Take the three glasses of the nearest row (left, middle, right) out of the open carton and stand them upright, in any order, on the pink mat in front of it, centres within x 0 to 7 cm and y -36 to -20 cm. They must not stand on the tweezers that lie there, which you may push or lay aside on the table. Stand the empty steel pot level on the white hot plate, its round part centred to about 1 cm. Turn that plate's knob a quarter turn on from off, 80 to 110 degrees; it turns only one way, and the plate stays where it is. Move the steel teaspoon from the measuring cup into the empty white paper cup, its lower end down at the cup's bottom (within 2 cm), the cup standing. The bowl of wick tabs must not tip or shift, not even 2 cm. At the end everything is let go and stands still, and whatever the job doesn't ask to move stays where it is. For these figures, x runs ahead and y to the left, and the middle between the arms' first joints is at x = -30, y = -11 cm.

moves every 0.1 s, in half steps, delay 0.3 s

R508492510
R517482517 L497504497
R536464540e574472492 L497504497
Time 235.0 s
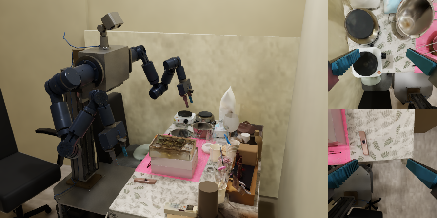C520 R451692582526596490466500406092e395670571 L546690775528595489465500406092e498670815

R549450559e606458498
R559446570
R567448580
R572458587499506496479e610438528
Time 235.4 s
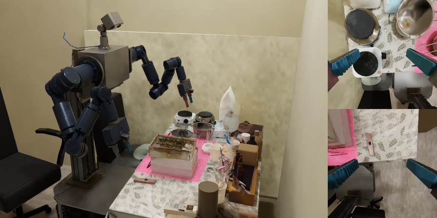C520 R457686591526596491465500406092e407666573 L546690775528595489465500406092e497670815

R575468590499512496479e602444546
R577480595497514497471
R578488597497516497476
R579494599499516496469e569452567
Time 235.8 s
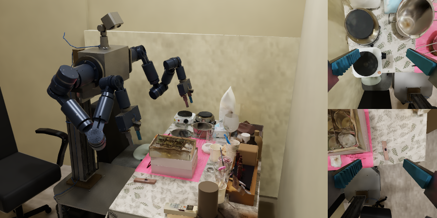C520 R471679609525596489461500408073e429656580 L546690775528595490465500406092e498670815

R579494599501516496475e561448567
R574496592499516496473
R571500589499516496479
R551522564499510496486
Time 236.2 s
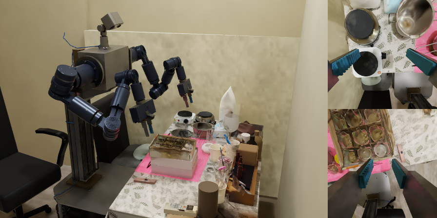C520 R487678630524596486450500413029e443648595 L546690775528595490465500406092e498670815

R533546539499506498492
R516546514
R506534500e484528510
R503514497e488522509
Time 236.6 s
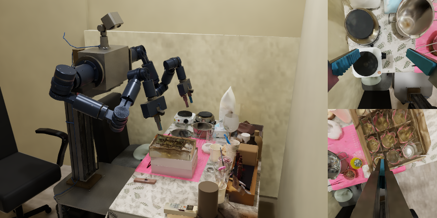C520 R498683645524596484444500417000e449644606 L546690775528595490465500406092e498670815

hold
R503496497
R505496496
R505496496
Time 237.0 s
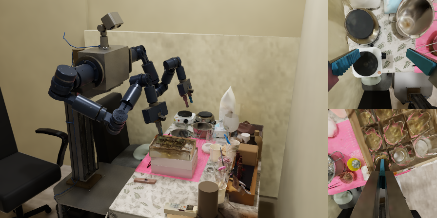C520 R498689646523596484443500418000e447648608 L546690775528595490465500406092e498670815

R503498497
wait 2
R504502501
R509506501499498498500
R506508500
R502510499
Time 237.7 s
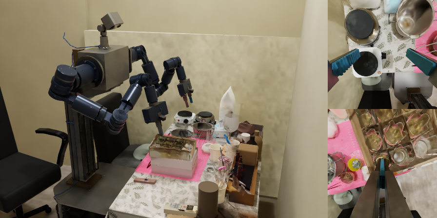C520 R498688645524596484443500418000e447648608 L546690775528595490465500406092e498670815

R500514500
R500516500e489518510
R493514505e486522516
R484512510
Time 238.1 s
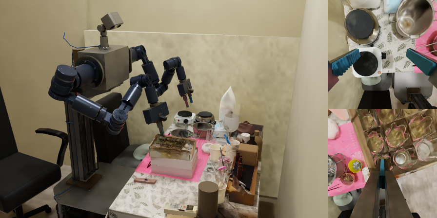C520 R500690645525595483444501417000e446649608 L546690775528595490465500406092e498670815

R490514508506500511500
R499514503514500521500
R501512502518500527500
R503510501521500529500
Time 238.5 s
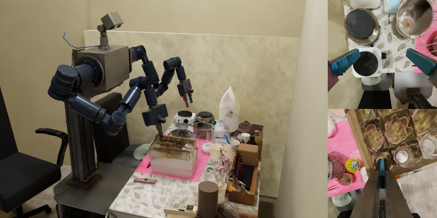C520 R497693646522596485443500418000e445651610 L546690775528595490465500406092e498670815

R503506501512500517540
R503502501504502505540
R500500500500500500540e498508511
R500500500500500500540e495508510
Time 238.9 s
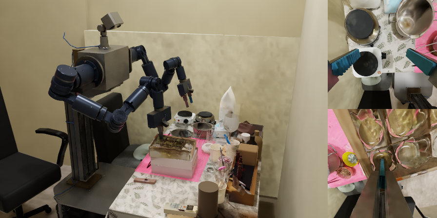C520 R498695646505600497443500418005e447649610 L546690775528595490465500406092e498670815

R500502500500500500540
R500500500500500500540
R500500500500500500540
R500500500500500500540
